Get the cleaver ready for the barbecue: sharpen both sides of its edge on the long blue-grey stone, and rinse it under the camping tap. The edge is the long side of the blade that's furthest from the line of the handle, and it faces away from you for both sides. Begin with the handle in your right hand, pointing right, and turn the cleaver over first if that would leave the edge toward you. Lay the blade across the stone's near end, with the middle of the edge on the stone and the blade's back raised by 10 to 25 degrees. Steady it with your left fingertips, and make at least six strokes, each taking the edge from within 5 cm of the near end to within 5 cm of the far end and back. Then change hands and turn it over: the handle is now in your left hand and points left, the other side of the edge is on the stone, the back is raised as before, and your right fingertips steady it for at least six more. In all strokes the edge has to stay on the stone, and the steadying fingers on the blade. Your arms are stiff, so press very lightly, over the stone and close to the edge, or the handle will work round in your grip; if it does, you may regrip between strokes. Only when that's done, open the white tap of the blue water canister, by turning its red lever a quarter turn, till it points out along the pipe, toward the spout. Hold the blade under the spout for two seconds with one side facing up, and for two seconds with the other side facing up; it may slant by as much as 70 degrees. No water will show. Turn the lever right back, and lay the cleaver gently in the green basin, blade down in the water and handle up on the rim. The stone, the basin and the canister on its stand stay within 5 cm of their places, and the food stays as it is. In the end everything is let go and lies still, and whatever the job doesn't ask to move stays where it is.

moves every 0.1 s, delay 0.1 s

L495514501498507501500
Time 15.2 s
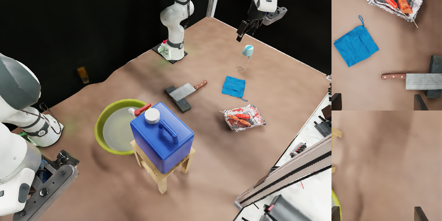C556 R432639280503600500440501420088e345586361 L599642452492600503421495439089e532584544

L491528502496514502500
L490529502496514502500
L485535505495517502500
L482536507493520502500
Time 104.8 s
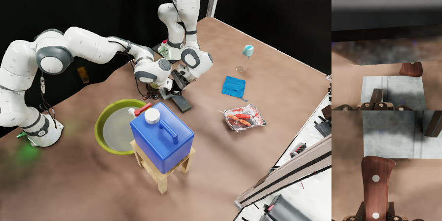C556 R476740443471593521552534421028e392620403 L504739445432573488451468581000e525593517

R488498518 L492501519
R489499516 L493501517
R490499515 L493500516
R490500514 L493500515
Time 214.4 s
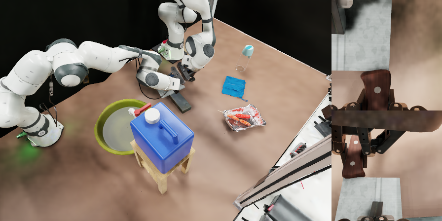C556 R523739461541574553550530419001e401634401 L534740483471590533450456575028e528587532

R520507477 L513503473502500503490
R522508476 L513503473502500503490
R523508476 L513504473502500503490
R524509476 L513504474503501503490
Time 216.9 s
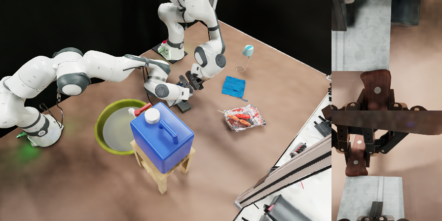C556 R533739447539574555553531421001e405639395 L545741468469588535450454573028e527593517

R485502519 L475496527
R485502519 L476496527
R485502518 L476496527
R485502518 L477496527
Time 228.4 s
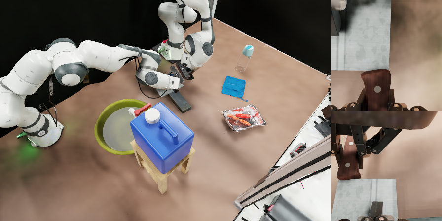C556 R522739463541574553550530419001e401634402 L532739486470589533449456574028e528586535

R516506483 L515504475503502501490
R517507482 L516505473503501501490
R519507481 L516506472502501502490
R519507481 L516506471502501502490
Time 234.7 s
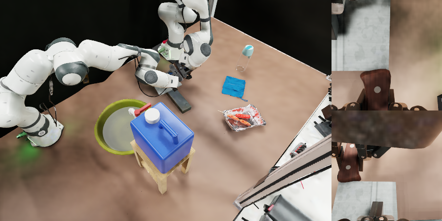C556 R519739468539574554551531420001e400633403 L529740490468587537451451573028e528586534

R490471485 L507485490524500515490
R486469482 L508488488525501516490
R482470480 L509490487526502517490
R475471478 L508492487527503518490
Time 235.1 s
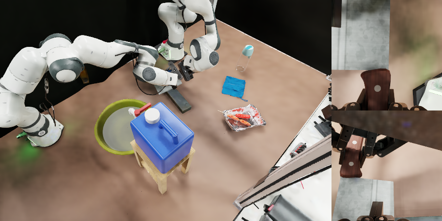C556 R518731465540574554551530420001e397627401 L529733490457574552457432560028e527590524

R471472477 L508493486527503518490
R465471476 L506492484527502519490
R461470476 L505492483526502519490
R468477482 L503496485519502516490
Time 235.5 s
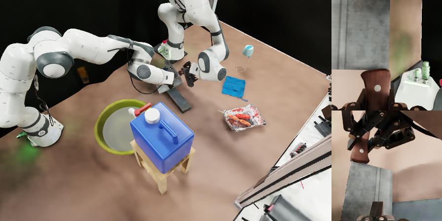C556 R512724459540575553550530419001e392617398 L532727487449553568467415541028e528600507

R469475480 L499494484517499516490
R471473478501499499500 L494489482517497516490
R477477482 L493488484514497514490
R478470476500501499500 L488483480514493514490
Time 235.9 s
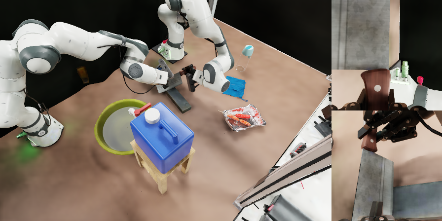C556 R504717453540575552549530418001e385608394 L532724484443535574477406526028e530610496

R479464470500502499500 L481477476515490515490
R481457462499504498500 L471468469516484515490
R483452455498506498500 L466464464516481515490
R485450451498508498500 L463461459515479515490
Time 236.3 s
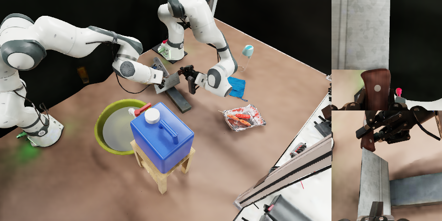C556 R499708444543575550547528416001e377600390 L527716478431520570485402512028e533615492

R485451450497509498500 L462459457514478515490
R486454450497509498500 L461459454514478515490
R486457451496509498500 L462460453514479515490
R488462456496509498500 L465465456514481514490
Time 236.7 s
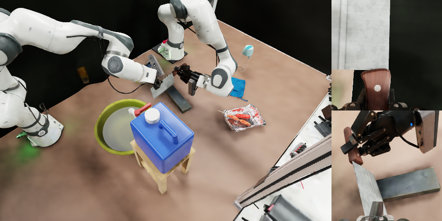C556 R496694430549576543540525412001e365592386 L516704465416503553494400498028e535616492

R490466460496508498500 L468469459513483513490
R492471467497507498500 L472474465512485512490
R493473468497507497500 L473476466512485512490
R495474468497507497500 L473477466513485512490
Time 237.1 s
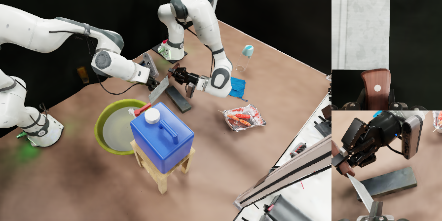C556 R493685418554576536533521408001e355588382 L507696453408491538504401486028e535616492

R496475469497507497500 L474478467512486512490
R497474468497507497500 L474479466513486511490
R497473467497507497500 L473480464513486511490
R498474468497507497500 L474482466513486510490
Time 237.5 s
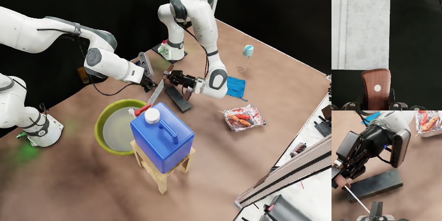C556 R491678409558576530526517405001e348586380 L499691442405480523515404476028e535616492

R498474467497507497500 L473485464513486509490
R498473466497508497500 L472487462514485508490
R499475469497507497500 L473489464513486507490
R499474468497508496500 L472490464513486507490
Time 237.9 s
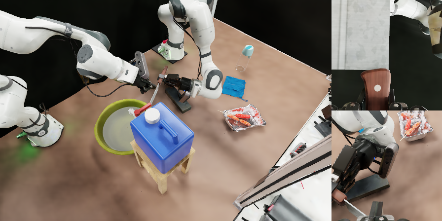C556 R489671400561575524520514403001e342585378 L492686431405470507526409467028e534615492

R500474467496508496500 L471491463514486507490
R500476470497507496500 L472493465513487507490
R500476469496508497500 L471493464514486507490
R501475468496508496500 L471494463515486508490
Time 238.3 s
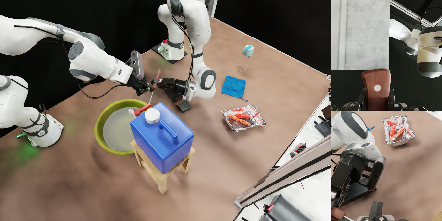C556 R488665390565574517513511401001e337584376 L485683420407464491536416460028e532614493

R502477472496507497500 L475495467514487508490
R501477470496507497500 L474494466514487509490
R501476468496508497500 L474494464515486511490
R501480473497507497500 L478495469513488509490
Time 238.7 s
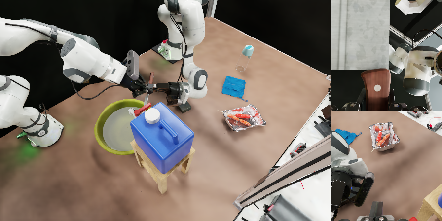C556 R487659382568573509506507400001e332584376 L478680409412459475548425454028e529612494

R501480471497508497500 L477494469513488511490
R501481470496508497500 L478493468513488512490
R503484476497506498500 L483494474510490510490
R505489476497506498500 L483495476510490510490
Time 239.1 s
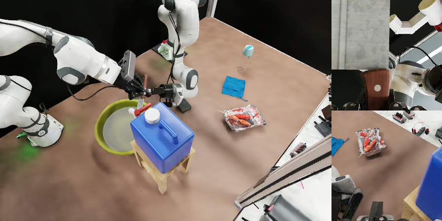C556 R486654374570571501498504400001e329584377 L471677400421453461561437452028e526611494

R508493478497505498500 L486496479509491510490
R509495481497505499500 L489497481508492509490
R512500485498504498500 L492499487506494507490
R514504490498503498500 L495501491505495504490
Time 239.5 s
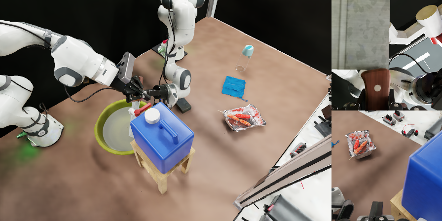C556 R486653368570571496493502400001e328584378 L467675394428449452570446453028e524611494

R516507492 L497503493504496503490
R518508493 L498504495503497502490
R519508493 L498504496503497502490
R520507493 L497504496503497501490
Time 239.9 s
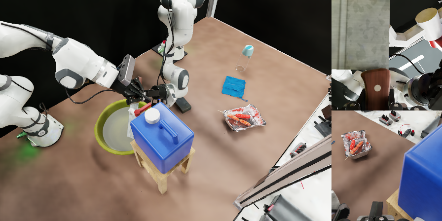C556 R486655367571570494491501400001e330584379 L467674393431448450572449453028e524611495

R520506493 L497504495503497502490
R519505494 L497504496502497501490
R518502494 L497504496502497501490
R517499495 L498504497502497501490
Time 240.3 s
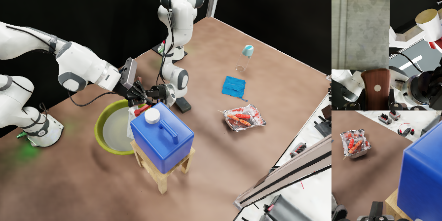C556 R488658366571571494491500400001e332584378 L466674392431448449573451453028e524611495

R516497495 L498505497502497501490
R516496496 L498505497502498500490
R516496496 L498505497
R516496496 L498504498
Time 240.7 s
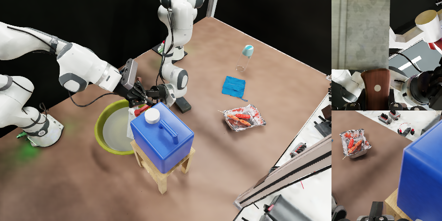C556 R488659366571570494491500400001e333584378 L466674392432448448573451453028e523611495

R515497496 L498503499
R512498497 L499502500
R508499498 L499501500
R504499500
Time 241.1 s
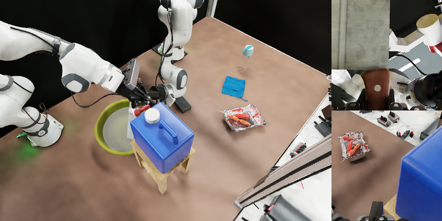C556 R491658365571570494491500400001e335584378 L466675391433449447574452453028e523611495

hold
R498499501
R497499500
R497499500
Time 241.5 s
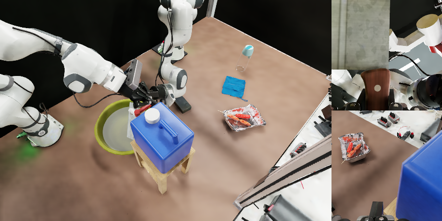C556 R492658365572570494491500400001e337584378 L466675391433449447574452453028e523611495

R497499500
R497499500
R497499500
R497499500
R497499500
R497499500
R497500500
R497501500
R497502500
R497502500
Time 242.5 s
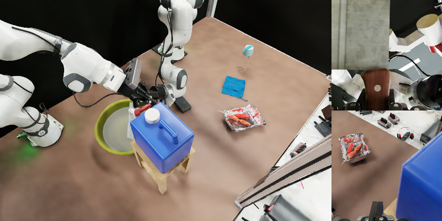C556 R492657365572569494491500400001e336584378 L466675391433449447574452453028e523611495

R497502500
R498501500
R498501500
hold
hold
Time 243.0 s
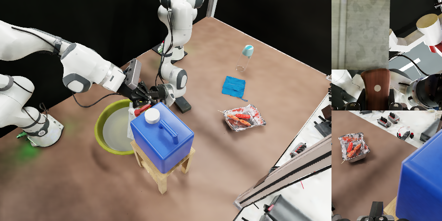C556 R492658365572569494491500400001e336584378 L466675391433449447574452453028e523611495

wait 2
R500507500
R500514500
R499520499
R501523499
R503523500
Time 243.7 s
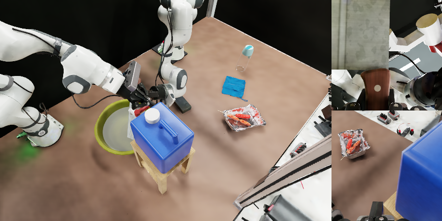C556 R490661365571571494491500400001e336584378 L466675391433449447574451453028e523611495

R504522500
R503517504
R500512509
R497504513
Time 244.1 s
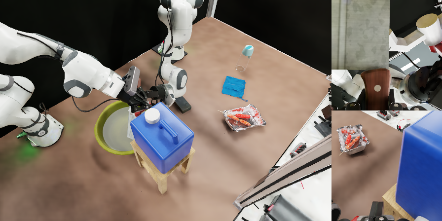C556 R489667365570571494491500400001e337584378 L466675391433449447574451453028e523611495

R493498516
R488497517
R483496517
R479497514
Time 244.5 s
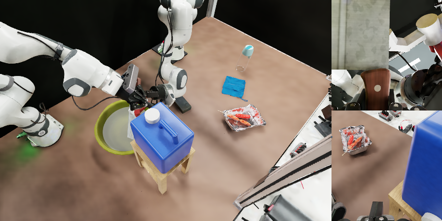C556 R487666369571570494491500400001e335584379 L466675391433449447574451453028e523611495

R477499512
R475500509
R474502507
R480503505
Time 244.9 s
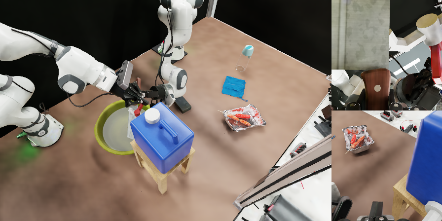C556 R482665371572569493491499400001e330584381 L466675391433449447574451453028e523611495

R481504503
R483504501
R483505500
R487505500
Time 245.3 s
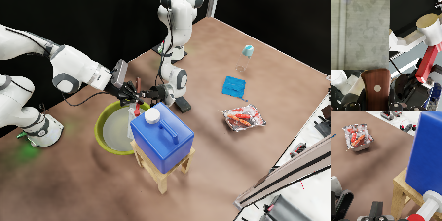C556 R477665372572569493491499400001e325584382 L466675391433449447574451453028e523611495

R488505499
R488506498
R488506497
R487506496
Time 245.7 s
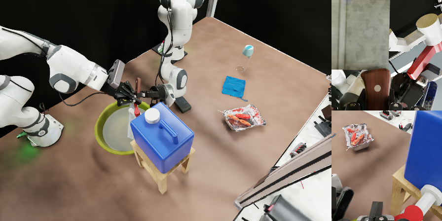C556 R475665372572569493491499400001e322584382 L466675391433449447574451453028e523611495

R488507496
R490507497
R493507498
R495507498
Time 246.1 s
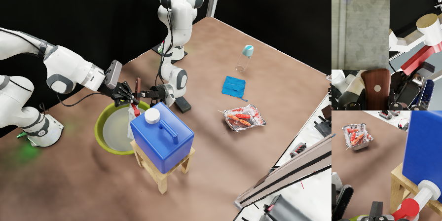C556 R473665371572569493490500400001e320585382 L466675391433449447574451453028e523611495

R496507499
R497507499
R497507499
R498507499
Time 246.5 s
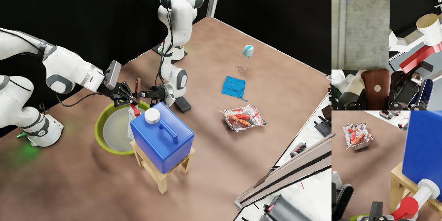C556 R472665371572569493491500400001e319585382 L466675391433449447574451453028e523611495

R498505499
R499504499
R500502499
R500502499
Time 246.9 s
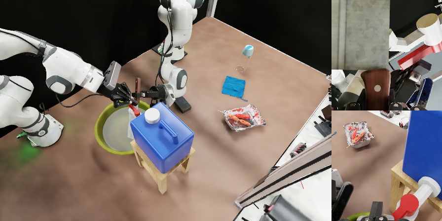C556 R471666371572569494491500400001e319585381 L466675391433449447574451453028e523611495

R500502499
R500502499
R500502499
R500502499
R500502499
R500502499
R500502499
R500502499
R503496502
R506490505
R505480505
R505471505
R497467502
R490463499
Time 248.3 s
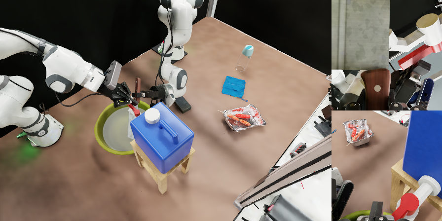C556 R471665371570571494491500400001e318585382 L466675391433449447574451453028e523611495

R481465496
R474468494499500497500
R471475495499499496500
R470479497499499496500
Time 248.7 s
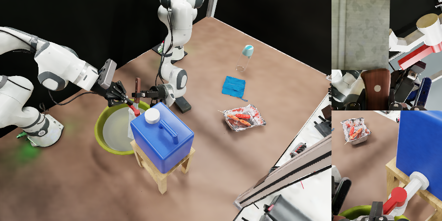C556 R466661368569572493490500401001e311586382 L466675391433449447574451453028e523611495

R478487500500499496500
R486494503500499496500
R494500504500499496500
R501503505499499496500
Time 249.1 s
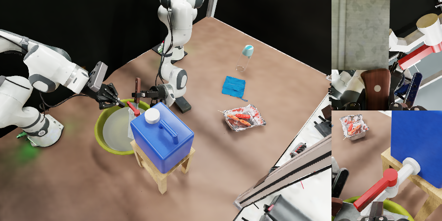C556 R458663366569572493490501401001e303588382 L466675391433449447574451453028e523611495

R506504505499499495500
R510504505499499494500
R512498505499499494500
R514492505499499495500
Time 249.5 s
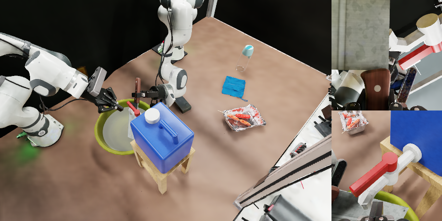C556 R455670366568573493490500401001e304588382 L466675391433449447574451453028e523611495

R514485505499499495500
R515481505499499494500
R515480505499499494500 L494504501500500493490
R515480505499499494500 L488508502499501485490
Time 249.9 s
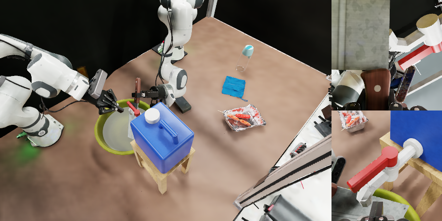C556 R455672366568573493490500401001e305588382 L466675391432449447574451453028e523611495

R513483505499499496500 L483510503498502479490
R510488504 L480507505497502475490
R507493503 L479504506497502473490
R504498501 L478502507497502472490
